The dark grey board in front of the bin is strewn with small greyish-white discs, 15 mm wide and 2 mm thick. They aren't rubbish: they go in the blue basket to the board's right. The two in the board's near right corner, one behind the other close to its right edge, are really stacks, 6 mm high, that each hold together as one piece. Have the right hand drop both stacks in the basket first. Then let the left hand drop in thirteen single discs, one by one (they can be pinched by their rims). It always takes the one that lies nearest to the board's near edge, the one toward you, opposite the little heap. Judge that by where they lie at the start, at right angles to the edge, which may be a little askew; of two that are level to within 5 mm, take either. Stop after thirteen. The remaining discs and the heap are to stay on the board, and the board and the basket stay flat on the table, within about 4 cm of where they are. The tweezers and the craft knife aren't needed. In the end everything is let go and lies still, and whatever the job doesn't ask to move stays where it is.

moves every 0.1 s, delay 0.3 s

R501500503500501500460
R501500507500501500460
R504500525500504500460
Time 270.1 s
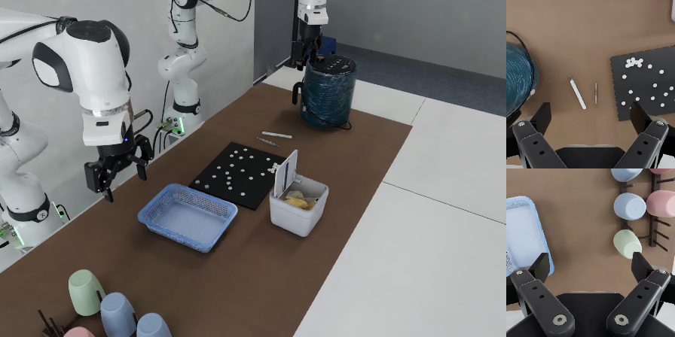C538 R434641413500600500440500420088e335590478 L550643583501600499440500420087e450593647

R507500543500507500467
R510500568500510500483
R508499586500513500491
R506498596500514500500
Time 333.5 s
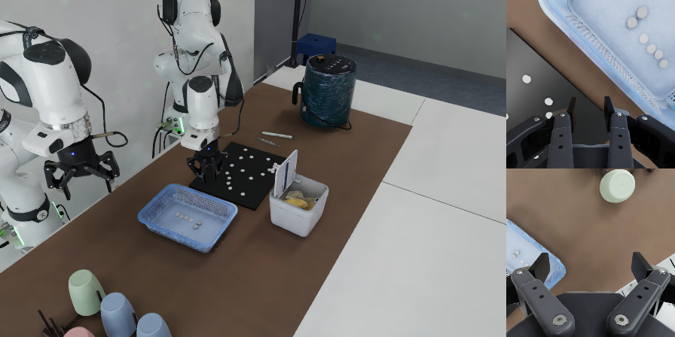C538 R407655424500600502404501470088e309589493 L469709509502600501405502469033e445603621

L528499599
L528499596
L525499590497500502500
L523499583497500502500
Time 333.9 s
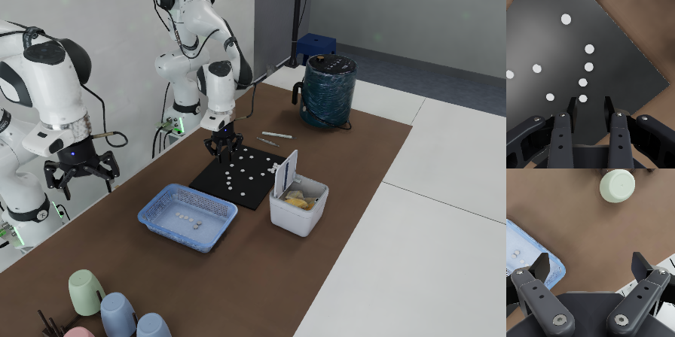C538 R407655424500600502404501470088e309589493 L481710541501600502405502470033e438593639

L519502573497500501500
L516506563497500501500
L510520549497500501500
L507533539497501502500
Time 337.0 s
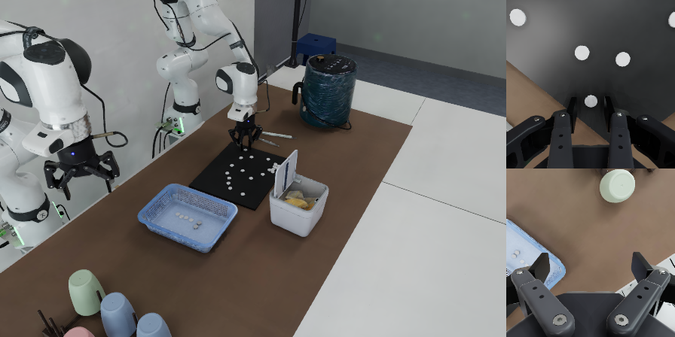C538 R407655424500600502404501470088e309589493 L496731582500600501405500470033e435590650

L500500501500500500481
L500500501500500500487
L500500501500500500487
L500500500500500500487
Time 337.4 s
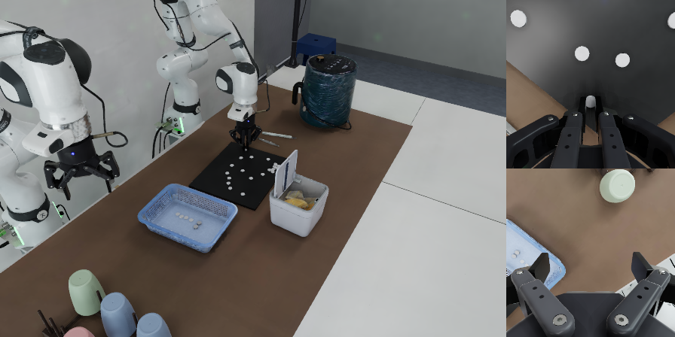C538 R407655424500600502404501470088e309589493 L496731582500600500405500470013e435590650

hold
L500500500
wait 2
L500496500
L500492500
L498475497
L496457494
L487441479
L478431464
L466442444
L457458430
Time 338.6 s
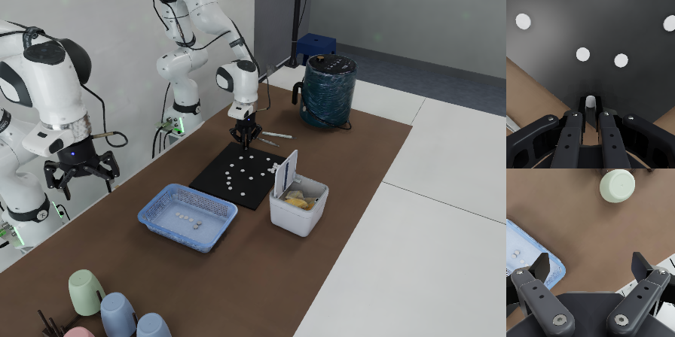C538 R407655424500600502404501470088e309589493 L496725581499600500405500470013e433589652

L453478421
L453492416
L456501414502498502490
L459505412503498502490
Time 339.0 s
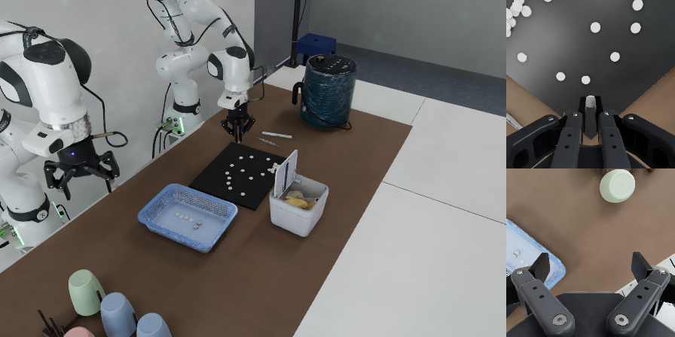C538 R407655424500600502404501470088e309589493 L485709563502600499404501472013e428589653

L463506411503498501490
L464506410503498500490
L464505410503498500490
L464504410504498499490
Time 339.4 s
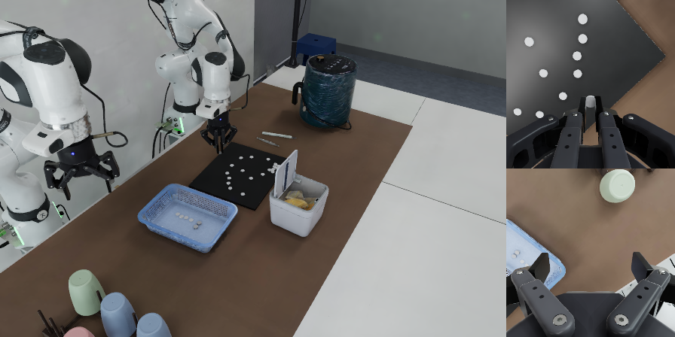C538 R407655424500600502404501470088e309589493 L471708542500600497404499471013e432591645

L465503413504498499490
L467503415503498498490
L472505422503498498490
L476507429503498498490
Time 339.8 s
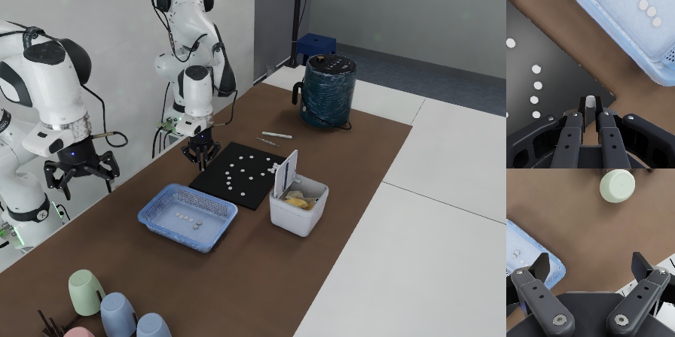C538 R407655424500600502404501470088e309589493 L456708515498600498404498471013e440598627

L482516441502498497490
L488525449502497497490
L494534462502497496490
L498540471502497496490
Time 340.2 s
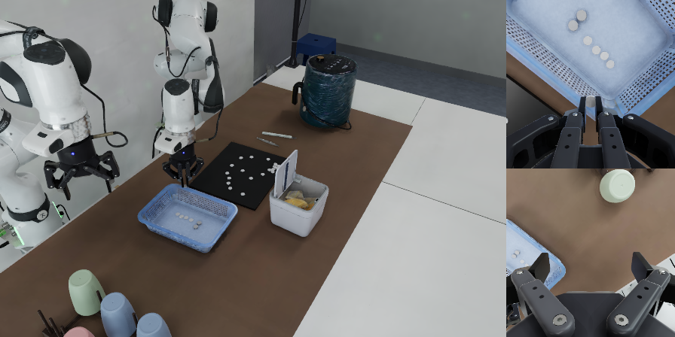C538 R407655424500600502404501470088e309589493 L445709495497600498404497472013e444609612

L502533480502498496490
L504524485501498495490
L506512488501498495490
L507504491500498494490
